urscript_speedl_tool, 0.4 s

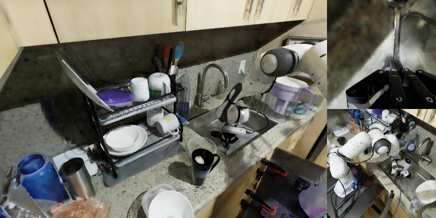R 413 790 798, -6 98 -20, -96 0 28, 7. Camera 803, -1 52 85, 100 2 0

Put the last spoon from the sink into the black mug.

speedl(in_tool([0.002, -0.001, -0.108, 0.01, -0.01, 0.01]), a=5)
rq_move(255)
